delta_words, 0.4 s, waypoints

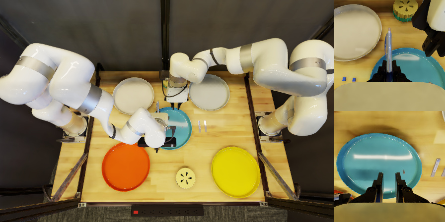R 50 882 378, -1 96 -29, 100 1 0, 19. L -41 881 333, -1 79 61, 100 1 0, 10. Camera 1015, 0 93 37, 100 0 0

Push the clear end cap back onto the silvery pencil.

R right 43 down 89 near 68 tipaway 16 tipright 1 open 1 L right 0 close 6
